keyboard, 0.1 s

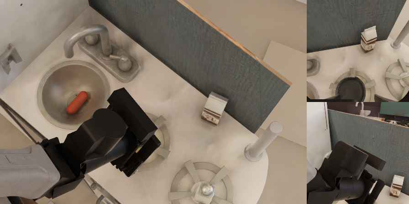R -34 950 246, 60 64 48, 62 1 -78, 64. Camera 1054, 0 95 32, 100 0 0

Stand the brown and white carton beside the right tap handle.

> d24 r13 w6 i1 q4 l1 x1
